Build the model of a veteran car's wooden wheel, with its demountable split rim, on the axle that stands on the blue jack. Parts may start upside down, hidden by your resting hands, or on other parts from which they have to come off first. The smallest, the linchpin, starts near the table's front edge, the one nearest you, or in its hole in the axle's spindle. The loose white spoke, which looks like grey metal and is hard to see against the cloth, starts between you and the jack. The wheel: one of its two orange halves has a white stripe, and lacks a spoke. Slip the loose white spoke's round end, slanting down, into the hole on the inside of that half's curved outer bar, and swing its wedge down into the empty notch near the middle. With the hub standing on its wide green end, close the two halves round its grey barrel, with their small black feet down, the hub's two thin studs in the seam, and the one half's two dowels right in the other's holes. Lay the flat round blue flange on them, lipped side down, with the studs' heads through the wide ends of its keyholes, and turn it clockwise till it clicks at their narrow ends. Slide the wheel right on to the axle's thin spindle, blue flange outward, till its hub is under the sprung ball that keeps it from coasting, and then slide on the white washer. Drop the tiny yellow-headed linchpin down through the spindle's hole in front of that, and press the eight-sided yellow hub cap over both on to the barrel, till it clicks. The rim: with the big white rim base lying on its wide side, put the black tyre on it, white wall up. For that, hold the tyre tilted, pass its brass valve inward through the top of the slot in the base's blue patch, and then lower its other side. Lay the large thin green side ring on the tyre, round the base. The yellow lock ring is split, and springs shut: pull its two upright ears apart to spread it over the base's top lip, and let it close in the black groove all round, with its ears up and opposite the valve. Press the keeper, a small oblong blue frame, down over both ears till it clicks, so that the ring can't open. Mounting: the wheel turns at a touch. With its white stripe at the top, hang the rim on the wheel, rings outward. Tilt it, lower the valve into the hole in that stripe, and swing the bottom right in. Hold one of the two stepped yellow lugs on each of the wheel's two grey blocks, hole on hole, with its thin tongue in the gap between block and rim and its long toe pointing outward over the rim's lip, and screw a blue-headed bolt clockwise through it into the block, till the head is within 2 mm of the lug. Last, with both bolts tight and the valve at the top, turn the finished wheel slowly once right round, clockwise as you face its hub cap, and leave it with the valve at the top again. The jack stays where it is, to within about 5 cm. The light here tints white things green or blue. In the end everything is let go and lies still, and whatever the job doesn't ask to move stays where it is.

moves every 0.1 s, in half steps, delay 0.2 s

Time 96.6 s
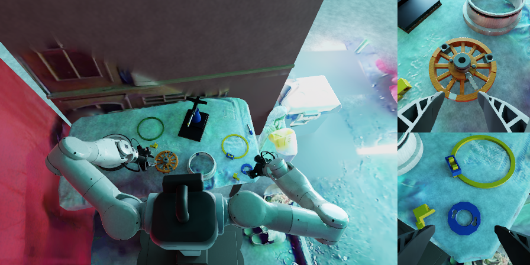C560 R575813375469586540578500562080e610713287 L438809384549585517531501405044e389686335

R509512495500502500500
R505506496
R503504497
hold
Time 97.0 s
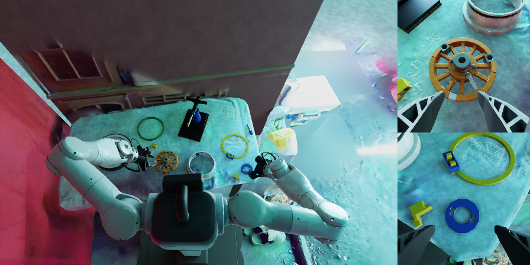C560 R576815375469586540578500562080e611713288 L438809384549585517531501405044e389686335

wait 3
R492526507
R484544515
R485544512
R492532507
R494526507
